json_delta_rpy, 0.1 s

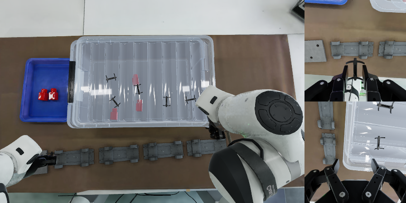R 472 -187 259, 3 0 -100, 99 12 3, 77. L 328 386 234, -6 2 -100, 5 -100 -2, 29. Camera 444 8 858, 14 0 -99, -1 -100 0

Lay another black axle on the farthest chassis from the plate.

{"right": {"position": {"x": 11.3, "y": 5.3, "z": -10.4}, "rotation": {"roll": 0.0, "pitch": 0.0, "yaw": 0.2}, "grip": 0.89}, "left": {"position": {"x": -3.6, "y": 14.6, "z": -23.2}, "rotation": {"roll": -0.1, "pitch": -0.1, "yaw": 0.1}, "grip": 0.00}}
